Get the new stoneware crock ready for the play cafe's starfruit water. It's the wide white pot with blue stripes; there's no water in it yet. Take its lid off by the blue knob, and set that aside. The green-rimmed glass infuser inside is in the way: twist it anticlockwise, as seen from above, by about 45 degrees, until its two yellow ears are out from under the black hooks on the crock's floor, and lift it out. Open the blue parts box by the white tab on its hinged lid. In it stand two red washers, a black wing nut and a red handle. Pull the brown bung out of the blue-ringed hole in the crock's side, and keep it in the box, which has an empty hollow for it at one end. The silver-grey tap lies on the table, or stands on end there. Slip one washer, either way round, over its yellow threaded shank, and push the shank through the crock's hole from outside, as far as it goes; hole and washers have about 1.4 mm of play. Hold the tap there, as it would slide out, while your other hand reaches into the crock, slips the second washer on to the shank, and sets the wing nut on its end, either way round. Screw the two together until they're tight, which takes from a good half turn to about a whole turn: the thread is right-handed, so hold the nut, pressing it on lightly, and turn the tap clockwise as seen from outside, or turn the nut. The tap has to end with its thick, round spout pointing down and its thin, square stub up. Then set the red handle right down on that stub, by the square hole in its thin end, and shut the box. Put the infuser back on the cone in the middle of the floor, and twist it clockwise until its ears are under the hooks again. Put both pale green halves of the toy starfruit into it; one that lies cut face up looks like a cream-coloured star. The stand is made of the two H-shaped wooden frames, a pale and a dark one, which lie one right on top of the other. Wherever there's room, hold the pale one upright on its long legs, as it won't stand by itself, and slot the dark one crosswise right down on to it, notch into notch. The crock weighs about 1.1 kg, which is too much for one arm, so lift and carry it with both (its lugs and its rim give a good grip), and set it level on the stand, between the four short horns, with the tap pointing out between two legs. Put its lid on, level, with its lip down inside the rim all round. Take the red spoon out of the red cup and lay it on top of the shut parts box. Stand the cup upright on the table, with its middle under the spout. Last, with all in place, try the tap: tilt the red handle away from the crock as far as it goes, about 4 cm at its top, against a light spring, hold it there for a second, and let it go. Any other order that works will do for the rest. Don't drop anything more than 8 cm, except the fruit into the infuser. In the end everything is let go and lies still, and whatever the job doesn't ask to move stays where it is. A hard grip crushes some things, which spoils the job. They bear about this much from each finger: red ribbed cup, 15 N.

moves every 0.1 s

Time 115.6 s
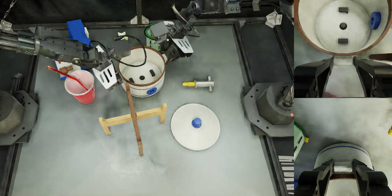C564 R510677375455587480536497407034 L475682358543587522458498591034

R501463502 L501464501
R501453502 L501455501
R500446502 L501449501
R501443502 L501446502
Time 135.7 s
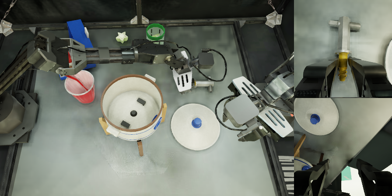C564 R546638293464591479545498411050 L542697359554584503495499600016

L499500499500500500485
L499500499500500500485
hold
hold
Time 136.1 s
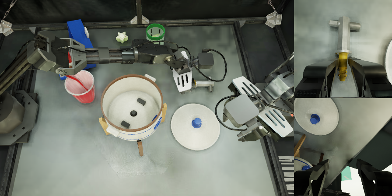C564 R546638293464591479545498411050 L542698359554584504495499600016

hold
hold
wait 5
R499500500501498501492 L500495500
R500499500503495502492 L500490501
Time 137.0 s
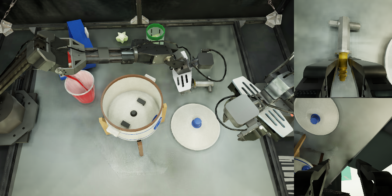C564 R546638293464591479546498411045 L541698359553585503495499600016

R500500501506491504495 L501481501
R500500500509487505500 L502473501
R501499499510483506500 L504466500499500498490
R502499499511482506500 L506461498496500496490
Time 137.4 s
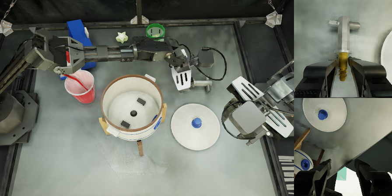C564 R546638294461590483559510420043 L539694358550587502496501600016

R502499500512482506500 L504461494491501496490
R502498500512482506500 L502461491487501496490
R502498503512482506500 L499461492482502496490
R502498505512482507500 L497461493480502496490
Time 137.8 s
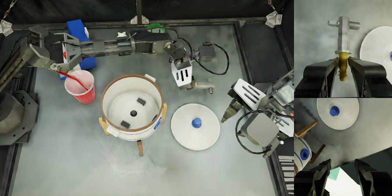C564 R547638294457589487573526437043 L538686350550585484498519598016

R502498508513482507500 L496461495479502495490
R502498508513482507500 L496461493479503495490
R502498509513483506500 L495463492479504494490
R502499509513483506500 L495465492478505494490
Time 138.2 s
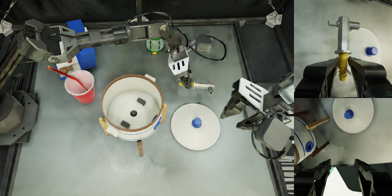C564 R547637297451587491581541459043 L535676344551577461503544590016

R502498510514483506500 L495465492478505494490
R502499510515483506500 L494467492479505494490
R502498510514484506500 L495468493479506492490
R501499510515484505500 L495469491479506492490
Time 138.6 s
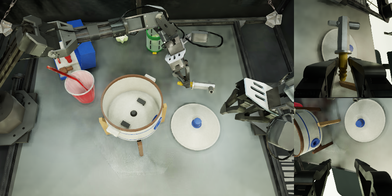C564 R548637301446584495583553483043 L532666338551561439512565575016

R501499510515485505500 L494472492479506492490
R501499510515484505500 L493476492478506493490
R501499510516484504500 L493478492478506493490
R501499510516485504500 L493481493478506493490
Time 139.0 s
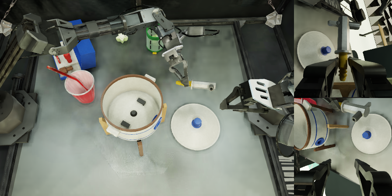C564 R548636305441581500580559509043 L529656333550539423524580555016

R501499510516485504500 L493482493478506492490
R501500509517485504500 L493483493478506491490
R501500510517485504500 L493482495478505491490
R501500510517485504500 L493482496478504491490
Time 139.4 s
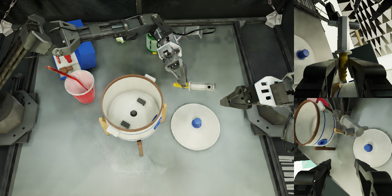C564 R549636310436577504573559535043 L526648328545514412536588532016

R501500511517486503500 L493482498479503491490
R500499510518486503500 L493482499480503492490
R500499510518486503500 L495486501484502493490
R500500510518487503500 L496490502488501494490
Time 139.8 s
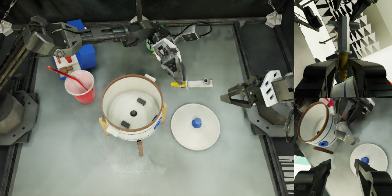C564 R549636315431572508562553558043 L524641326542492410544589512016

R500500510519487503500 L499496502493500496490
R499499510519487503500 L500500502496499498490
R500499511519487502500 L501502503
R500499511519488502500 L501502503
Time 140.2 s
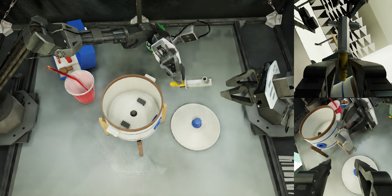C564 R548635320427567512550540577043 L523640326542488410544589509016

R500499511520488503500 L502500504499499497490
R500499510519489502500 L502500504499499497490
R500500506514492501500 L502500503
R500500506513493501500 L501499502
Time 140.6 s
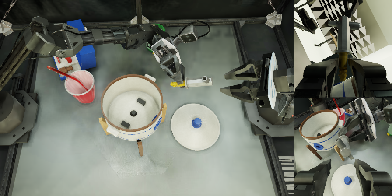C564 R548635324423562516539527588043 L523640326542487410546589508016

R500499506516491502500 L501499502
R500500505514492502500 L500499502
R500501503515492502500
R500501503518490502500
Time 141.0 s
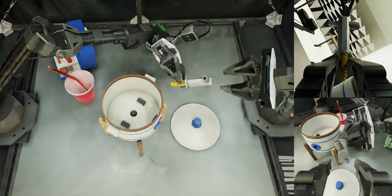C564 R548634327419556518530513595043 L523640326542486410546588508016

R500500502520488502500
R500500502520488502500
R499501501520489502500
R499501500519489502500
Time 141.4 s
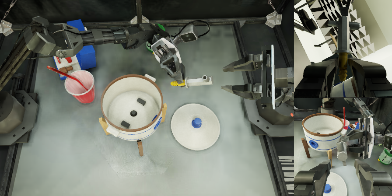C564 R548634329415550519517492598043 L523640326542486410546588508016

R499501499515491502500
R500501499511494501500
R500501499507496501500
R500502499505497500500
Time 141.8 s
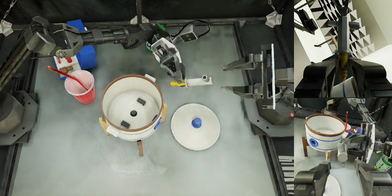C564 R547633330413547518511483598043 L523640326542486410546588508016

R500502499504498500500
R499502499504499500500
R499502500503499500500
hold
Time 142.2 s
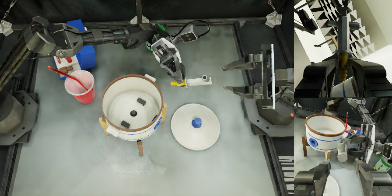C564 R547633330413546518510482598043 L523640326542486410546588508016

hold
hold
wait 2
R498502500501499499500
R495503501
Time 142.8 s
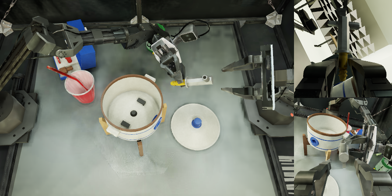C564 R547634329413546517508480598043 L523640326542486410546588508016

R491505504501499498500
R487507507501498498500
R486508507
R486507506
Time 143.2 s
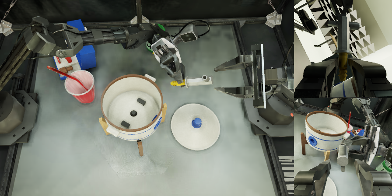C564 R542636331413547516505478597043 L523640326542486410546588508016

R489506503
R491505503
R492503503
R493503503
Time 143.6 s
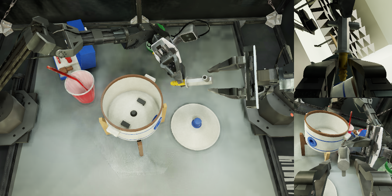C564 R539638331413547515505478597043 L523640326542486410546588508016

R494503503
R494502503
R494502504
R496501503
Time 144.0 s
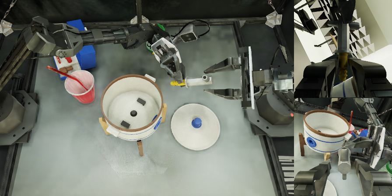C564 R537639331413548515505478597043 L523640326542486410546588508016

R498500503
R500499502
R500498502
R500498502
R500498502
R500499502
R500499502
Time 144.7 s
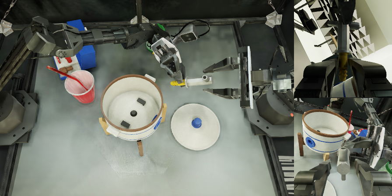C564 R537639332413548516505477597043 L523640326542486410546588508016

hold
hold
hold
R501499500500500500460
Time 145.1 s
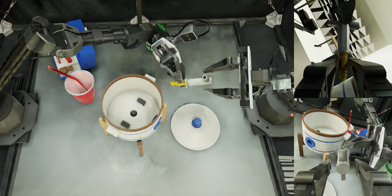C564 R537639332414548516505478597036 L523640326542486410546588508016

R501499500500500500460
R500499500500500500472
R500499500500500500479
R500499500500500500479
R500499500500500500479
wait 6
L500500500500500500529
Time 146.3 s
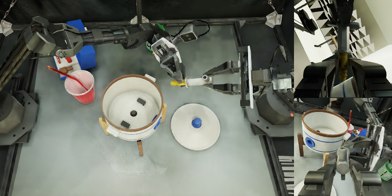C564 R537639332414548516506478597022 L523640326542486410547588508019

L500501500500500500529
L500501500500500500522
hold
hold
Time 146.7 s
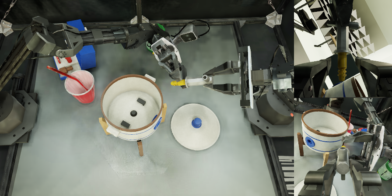C564 R537639332414548516506478597022 L523640326542486410547588508043

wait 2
L498501505
L497502510
R500501497 L493502519
R500503495 L491504526
R500511482499503497490 L489506528501499502500
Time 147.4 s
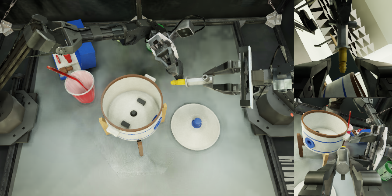C564 R537639331414548517507479597022 L521641332542486410547588508043

R500519470498505495490 L488507526502499503500
R501522462501506496490 L485508520503498505500
R501521462503507498490 L482508515504497507500
R501520464505508499490 L481504512505496506500
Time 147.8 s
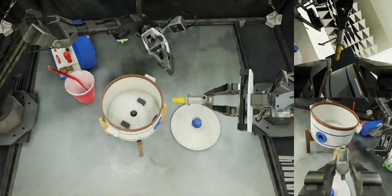C564 R538647319418552524514478596022 L516645340545492411541590513043

R501512477504505500490 L487498507504497503500
R501512478505506503490 L482501510506496505500
R501515474507509506490 L474505513509495508500
R502514472508508506490 L474505515510494507500
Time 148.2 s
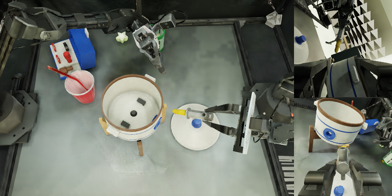C564 R538652310419547535524472593022 L509647343550502413533592522043

R503512473509507509490 L470504519511493507500
R502511476508507512490 L467506519512493507500
R502509479508506512490 L469505516512495506500
R502508480507505513490 L468506518512495506500
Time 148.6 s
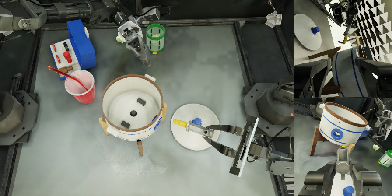C564 R538656302417532546535467588022 L499650350555518419523590536043

R502507480506505514490 L465506518513495506500
R503506482505504513490 L467505517512495506500
R503505484504503514490 L467504518512495507500
R503504484503502514490 L465505519513496508500
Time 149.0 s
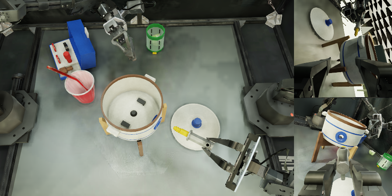C564 R537660295416516551545469584022 L488652356558535426515585551043

R503502486502502513490 L466504517511496508500
R504500489502501511490 L465504518511496509500
R504499492501501509490 L463504519512495510500
R504498494500500507490 L466504518511495509500
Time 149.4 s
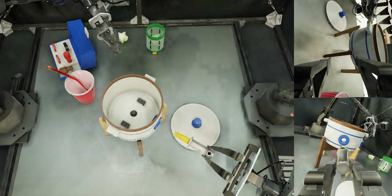C564 R537661291415506553549473583022 L476653363557550435504577564043

R503497498500500504490 L465503519511494509500
R503496500 L463504518511495510500
R503496501 L466504517510495509500
R503496502 L466505518511494509500
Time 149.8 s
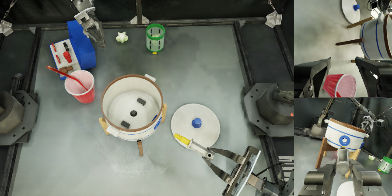C564 R537661290415504553550473582022 L464654369555564446494567574043

R503495502 L464505519512494510500
R503495502 L467505517510494509500
R503496502 L466505517510494509500
R503497502 L464506518511494510500
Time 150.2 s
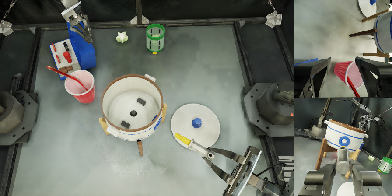C564 R537661290415503552550474583022 L453654376551576459483555582043

R502498502 L467506516510494510500
R501499502 L466507518509494510500
R501499502 L463509518510494511500
L467509517509494510500
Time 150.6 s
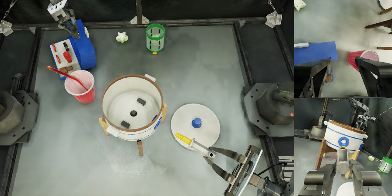C564 R537660291415503552550474583022 L441655382544586473473541587043

L468515516509494509500
L467521517509494509500
L469523516508494509500
L470527516507495508500
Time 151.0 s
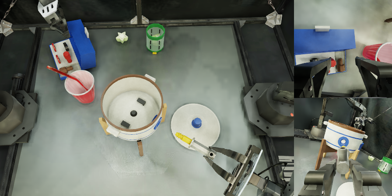C564 R537660291415503552550474583022 L430660388537592486465528589043

L471531515507497508500
L470534516507497509500
L470535515507497509500
L469536514506498509500
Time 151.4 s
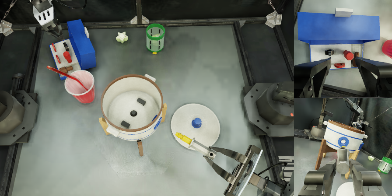C564 R537660291415503552550474583022 L421669394529596496460515591043

L470536514506499509500
L478528509503499507500
L480526506502500506500
L481526505502500506500
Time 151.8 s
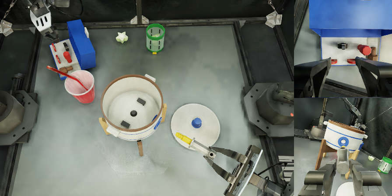C564 R537660291415503552550474583022 L413676398523597503460507591043

L480526506502500506500
L483524504501500506500
L485521503500500505500
L489516501499499504500
